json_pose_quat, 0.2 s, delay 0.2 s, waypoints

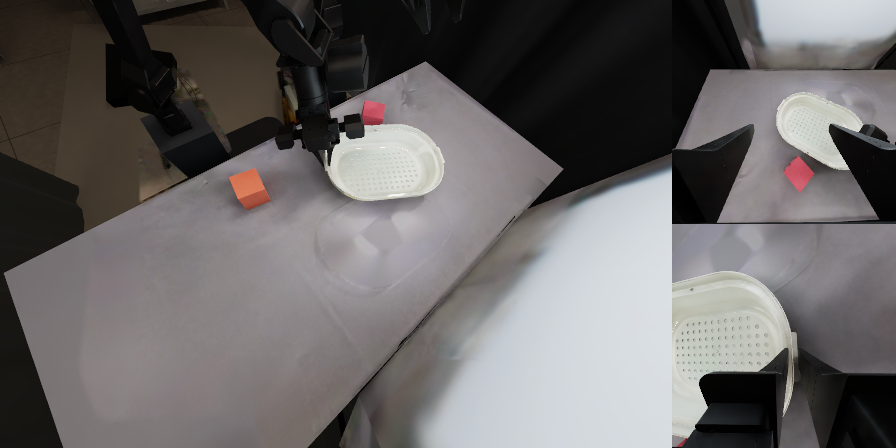R 358 -10 56, 40 -2 -91, -54 -81 -23, 9. L 352 245 265, 74 -2 -67, -1 -100 2, 86. Camera 584 -209 441, -20 29 -94, 62 78 11
{"right": {"position": [0.358, -0.010, 0.056], "rotation": [0.056, -0.930, 0.305, -0.199], "gripper": 0.009}, "left": {"position": [0.352, 0.245, 0.265], "rotation": [0.010, 0.915, -0.003, 0.404], "gripper": 0.086}}

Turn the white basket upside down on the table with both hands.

{"right": {"position": [0.365, -0.019, 0.052], "rotation": [0.057, -0.944, 0.261, -0.196], "gripper": 0.000}, "left": {"position": [0.352, 0.245, 0.266], "rotation": [0.009, 0.915, -0.003, 0.404]}}
